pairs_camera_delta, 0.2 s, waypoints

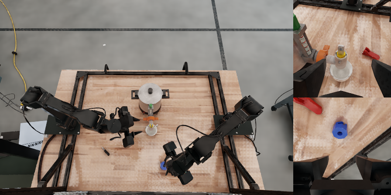R 110 333 838, -48 54 70, 45 83 -33, 57. L -39 141 842, 82 7 56, 22 87 -43, 55. Camera 1017, -1 -45 -89

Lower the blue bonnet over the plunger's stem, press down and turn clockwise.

R: position x=+5 y=+20 z=+30 rotation rx=-1.7 ry=+1.5 rz=+17.3 grip=+5 | L: position x=+0 y=+0 z=+0 grip=-1
